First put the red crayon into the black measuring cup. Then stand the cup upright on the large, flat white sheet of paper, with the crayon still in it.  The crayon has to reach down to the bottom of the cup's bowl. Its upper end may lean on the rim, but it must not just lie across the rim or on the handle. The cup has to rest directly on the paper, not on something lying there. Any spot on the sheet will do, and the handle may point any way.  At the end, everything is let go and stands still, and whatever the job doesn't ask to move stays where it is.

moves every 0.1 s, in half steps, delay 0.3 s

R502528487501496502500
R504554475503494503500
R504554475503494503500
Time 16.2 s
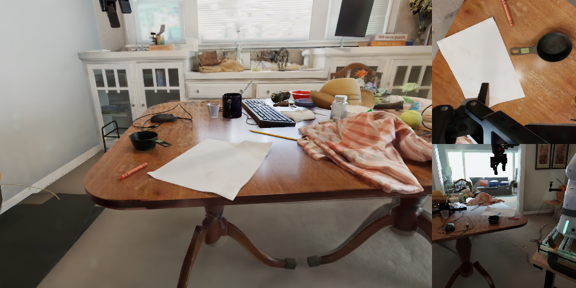C522 R443486404519597486439523576088e354399323

R506566468504490505500
R505570466506488506500
R507580464506484506500
R503564472506488506500
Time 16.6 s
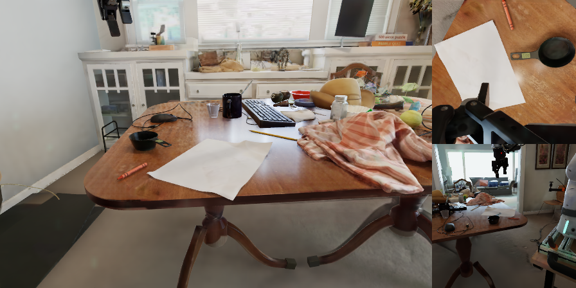C522 R444494401518597486438522575088e354399323

R502568470507486508500
R503570472509484508500
R504580467510482509500
R502566474509486508500
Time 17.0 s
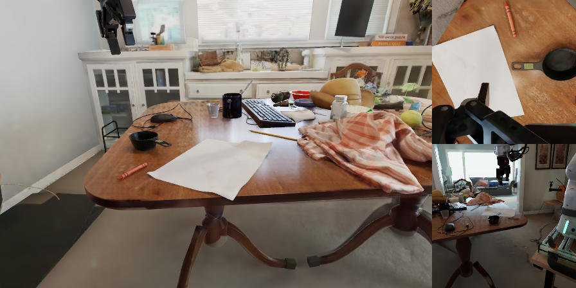C522 R445504396516598488433520571088e355399323

R502568474507486508500
R504572473507484508500
R505582471508482510500
R504566475507486508500
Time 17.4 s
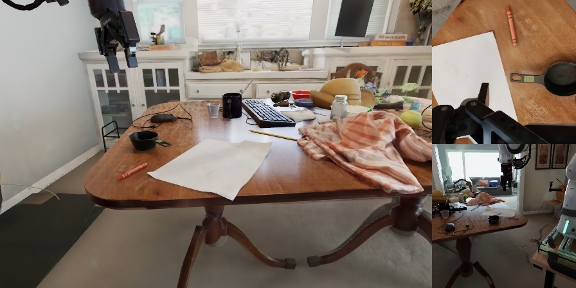C522 R445515391513599491427515567088e358398323

R504570475508486510500
R504574475508484510500
R505584473508482510500
R506568479507486508500
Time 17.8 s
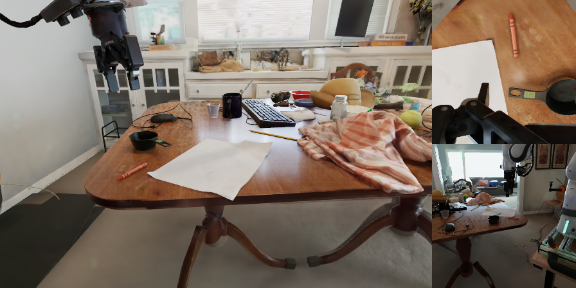C522 R445526386509599494422511562088e363398325

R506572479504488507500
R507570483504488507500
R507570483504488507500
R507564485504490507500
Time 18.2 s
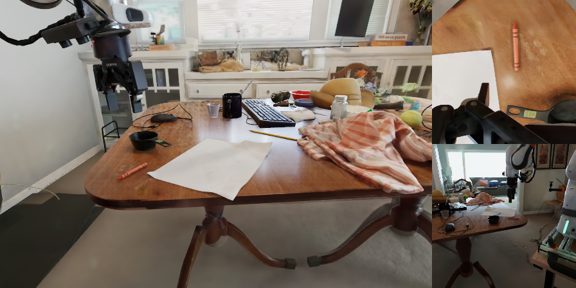C522 R446537382505600496418506556088e370398328

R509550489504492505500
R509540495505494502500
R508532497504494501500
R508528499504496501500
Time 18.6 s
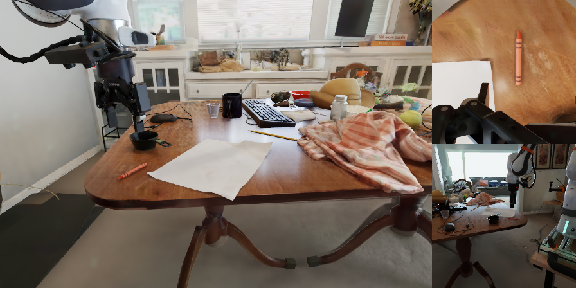C522 R446546379501600497415503552088e377399332

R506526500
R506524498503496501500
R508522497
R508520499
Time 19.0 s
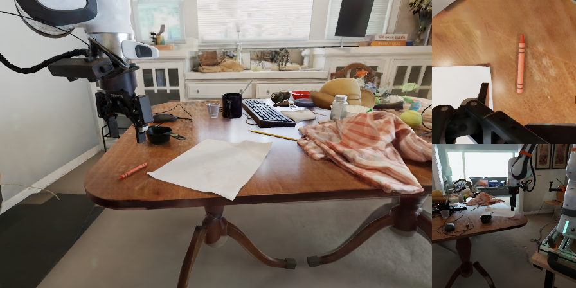C522 R446551378501600498414501551088e381400335

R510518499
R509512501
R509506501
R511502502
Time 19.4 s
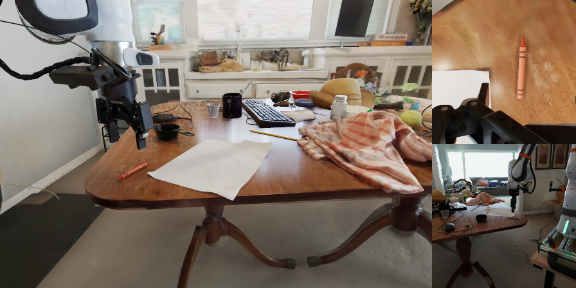C522 R445554378500600498413501550088e384401337

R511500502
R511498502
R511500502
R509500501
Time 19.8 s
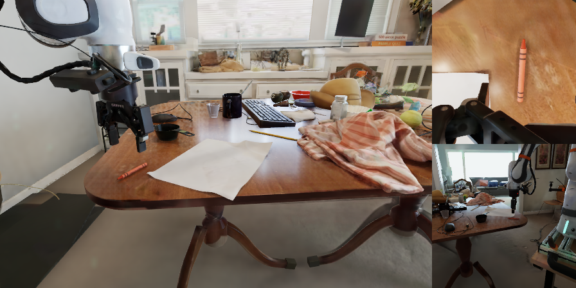C522 R445555378500600498413501549088e385401337

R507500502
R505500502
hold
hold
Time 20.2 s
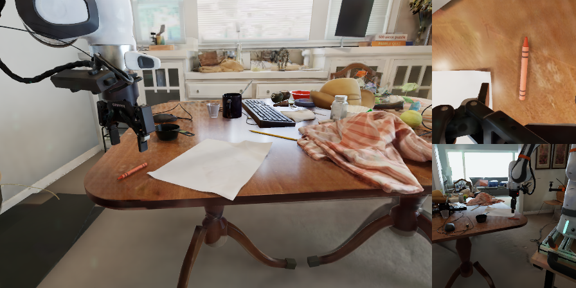C522 R446555378500600499413501549088e385401337

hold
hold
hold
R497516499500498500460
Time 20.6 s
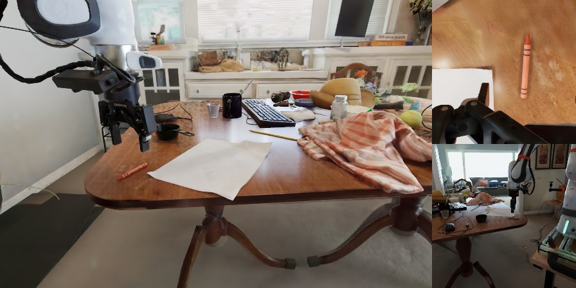C522 R447555378500600499413501549088e385401338

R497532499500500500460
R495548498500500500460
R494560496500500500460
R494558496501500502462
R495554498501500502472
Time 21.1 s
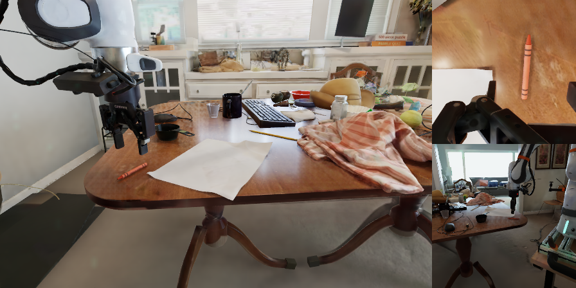C522 R447557378501600499413501549065e388402339

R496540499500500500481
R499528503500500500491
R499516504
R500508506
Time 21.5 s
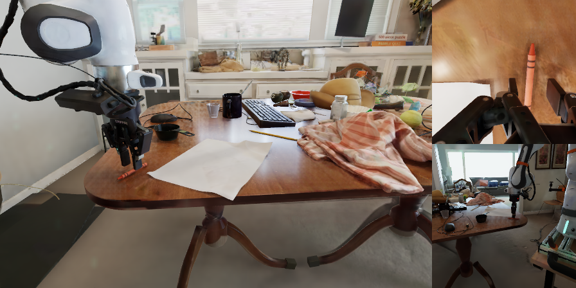C522 R446565377500600499413500549028e394405343

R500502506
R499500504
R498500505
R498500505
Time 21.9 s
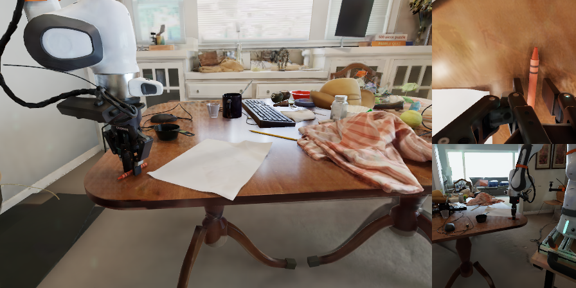C522 R446567377500600499413500549027e396406345

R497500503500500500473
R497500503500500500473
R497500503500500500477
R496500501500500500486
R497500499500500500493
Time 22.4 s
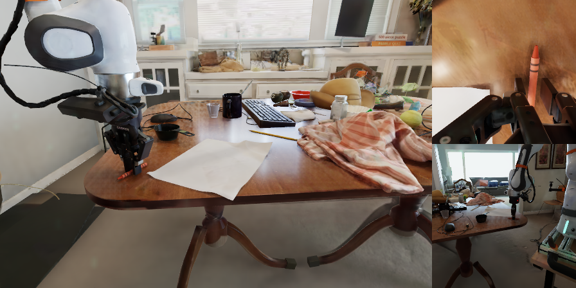C522 R447567377500600499413501549014e396406345

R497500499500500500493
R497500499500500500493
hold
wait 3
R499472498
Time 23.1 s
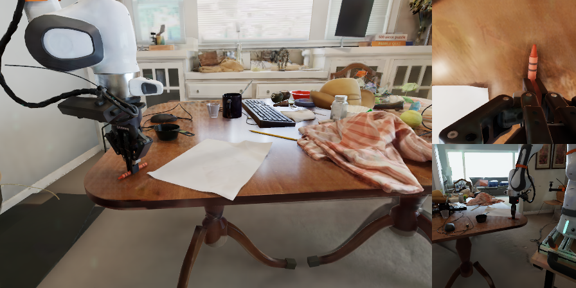C522 R446567378500600500413500549007e396406345

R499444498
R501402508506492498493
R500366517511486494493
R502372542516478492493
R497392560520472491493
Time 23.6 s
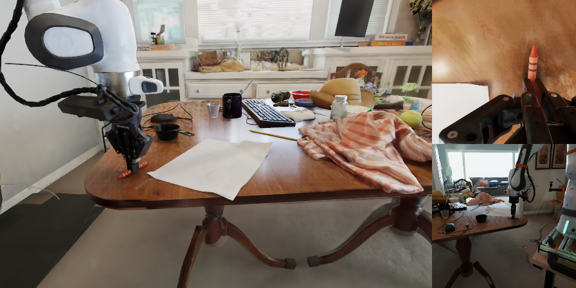C522 R447564379500600500412500548007e393405343

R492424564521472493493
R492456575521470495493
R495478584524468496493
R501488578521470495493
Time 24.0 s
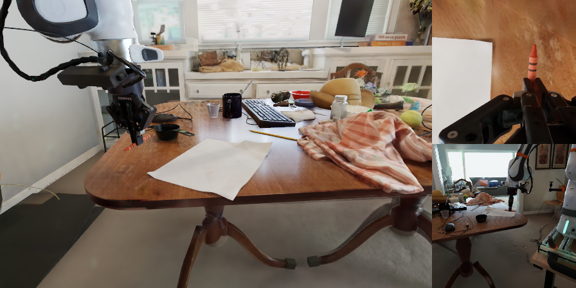C522 R450549387506599509408502539007e383401337

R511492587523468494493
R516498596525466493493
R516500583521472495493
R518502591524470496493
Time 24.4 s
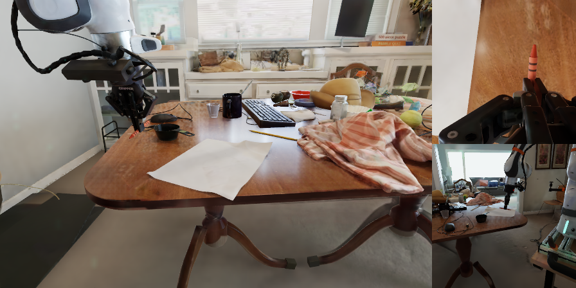C522 R448546397506598520403500526007e381400338

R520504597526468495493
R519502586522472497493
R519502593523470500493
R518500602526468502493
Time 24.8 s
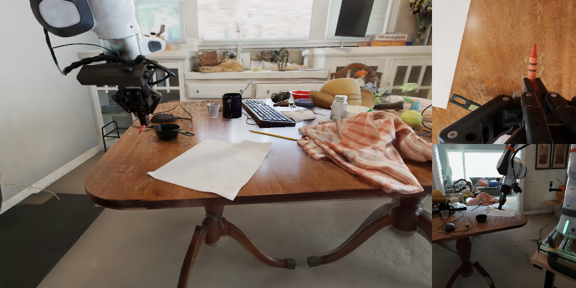C522 R449546408504595532401500512007e384402343

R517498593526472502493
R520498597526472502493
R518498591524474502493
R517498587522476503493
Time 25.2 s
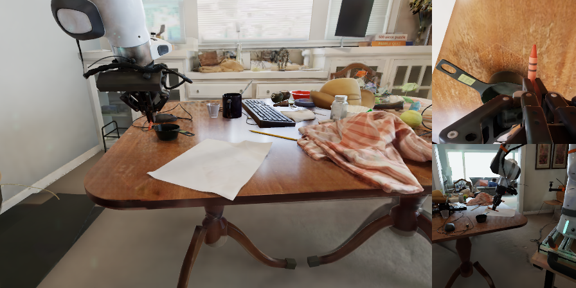C522 R451546419500591542400500499007e389405347

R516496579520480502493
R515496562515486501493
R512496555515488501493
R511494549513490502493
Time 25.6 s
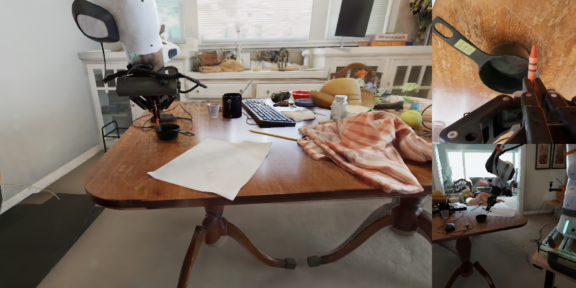C522 R452547429494587549401500488007e394407350

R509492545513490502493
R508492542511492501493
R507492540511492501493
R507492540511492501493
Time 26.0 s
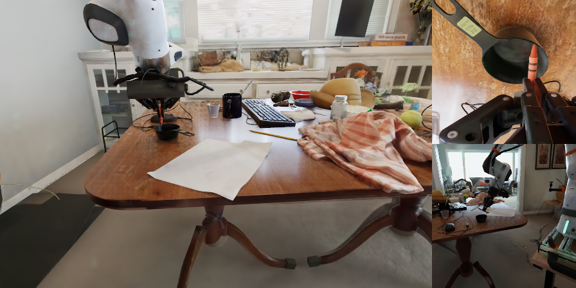C522 R453547434491585551401500484007e397409353

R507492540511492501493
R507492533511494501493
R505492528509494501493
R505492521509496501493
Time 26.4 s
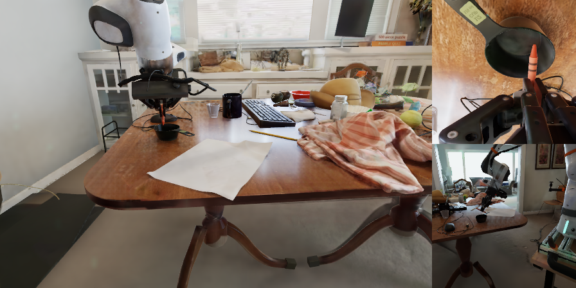C522 R454547438490584553402500481007e398410354

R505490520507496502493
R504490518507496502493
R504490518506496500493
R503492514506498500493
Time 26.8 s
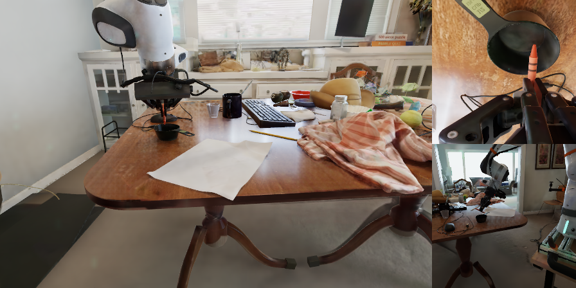C522 R454548439489584553402500481007e399411354

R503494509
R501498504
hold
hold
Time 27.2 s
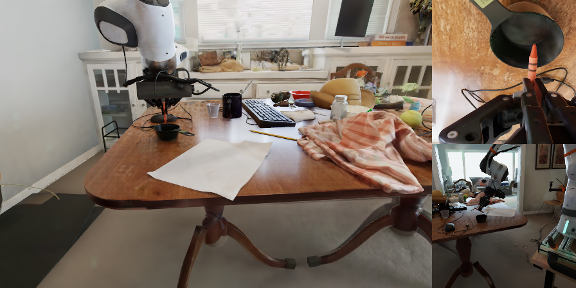C522 R454546441489582556402500480007e399411354

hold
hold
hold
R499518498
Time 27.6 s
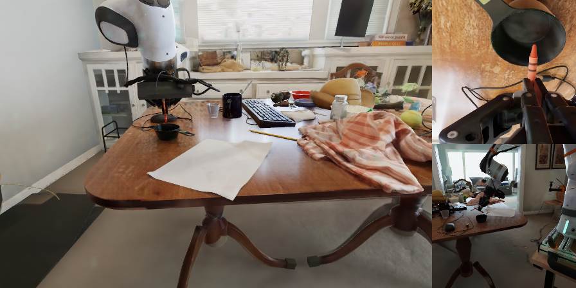C522 R454546441488582556402500480007e400412355

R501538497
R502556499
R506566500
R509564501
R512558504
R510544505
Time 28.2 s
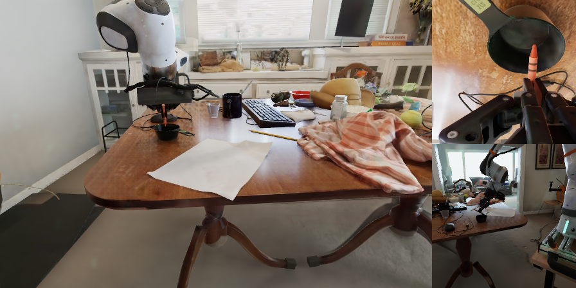C522 R453552441487581557402499479007e402414356

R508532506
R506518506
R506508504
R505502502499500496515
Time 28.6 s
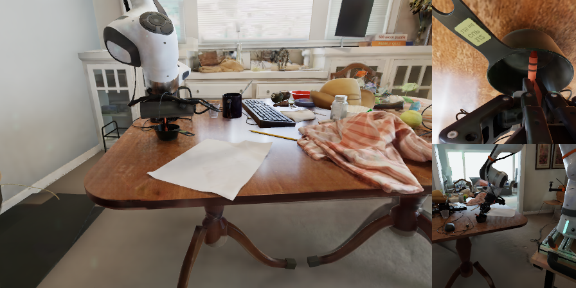C522 R454559441487581556402498479007e406417359

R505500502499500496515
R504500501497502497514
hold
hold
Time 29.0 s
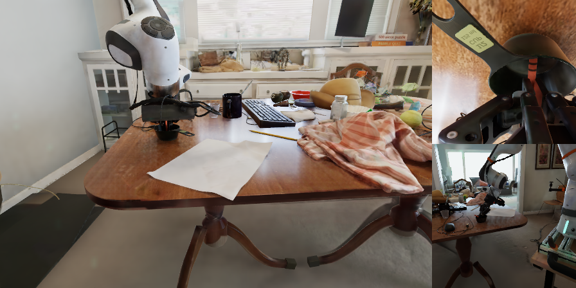C522 R455560441487581557402499479017e407419360

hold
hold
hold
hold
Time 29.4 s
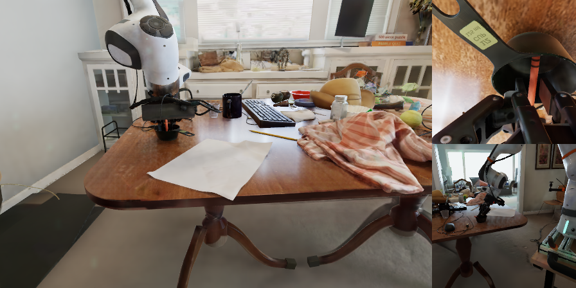C522 R455560442488582556402500479022e407419360

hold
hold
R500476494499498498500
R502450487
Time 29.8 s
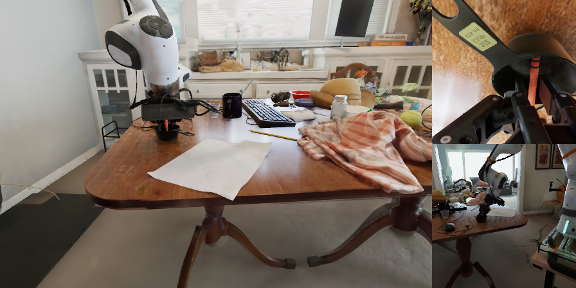C522 R455560441488582556402500480022e407419360

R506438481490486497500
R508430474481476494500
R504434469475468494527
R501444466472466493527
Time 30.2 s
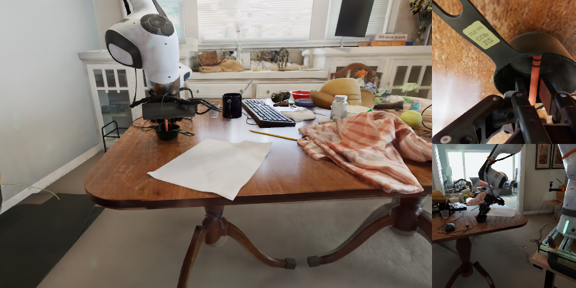C522 R457558441488583554402501478022e406417359

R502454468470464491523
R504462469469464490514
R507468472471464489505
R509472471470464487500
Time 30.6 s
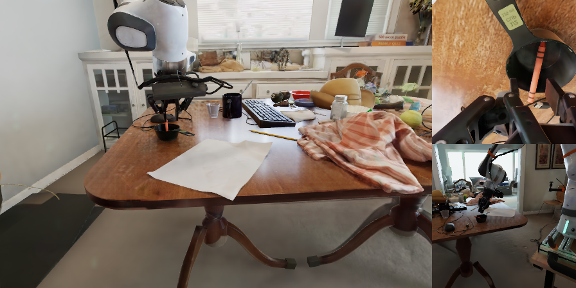C522 R459551437485591540408502462044e403414357

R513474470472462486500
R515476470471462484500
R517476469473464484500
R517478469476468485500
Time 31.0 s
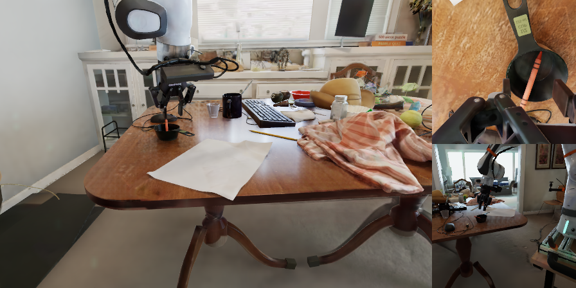C522 R462548434488597523417502444049e401413358

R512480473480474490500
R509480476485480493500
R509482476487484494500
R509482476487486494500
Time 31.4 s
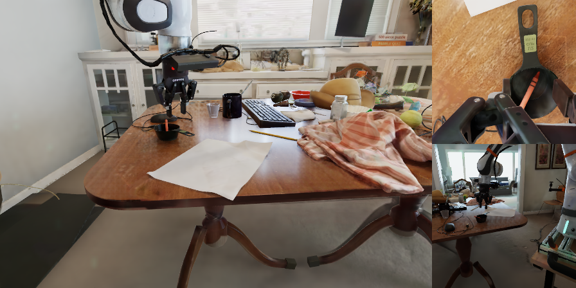C522 R466546431494599510428503431049e399413359

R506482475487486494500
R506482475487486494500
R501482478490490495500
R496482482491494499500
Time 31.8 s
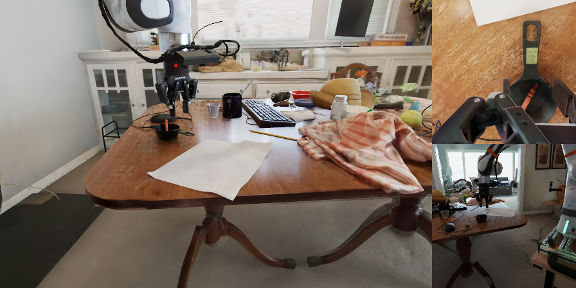C522 R469546429499600505434503425049e399413359

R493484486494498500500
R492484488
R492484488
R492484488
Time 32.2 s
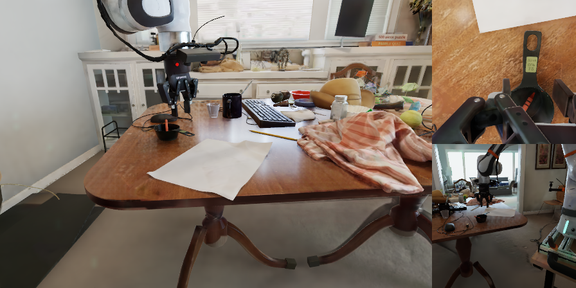C522 R470546428502600502437502422049e399413359

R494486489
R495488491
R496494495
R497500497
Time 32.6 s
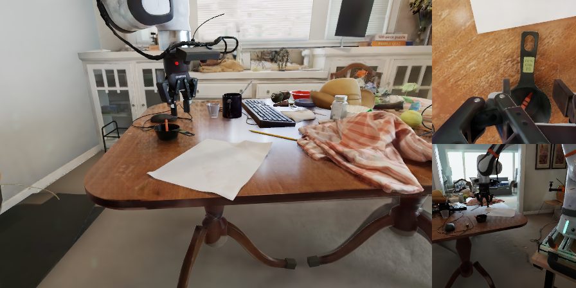C522 R469544427501600500437501422049e398413359

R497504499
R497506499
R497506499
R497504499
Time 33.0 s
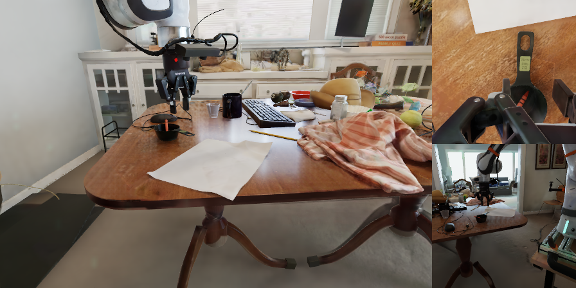C522 R469543427501600500437500422049e397412359

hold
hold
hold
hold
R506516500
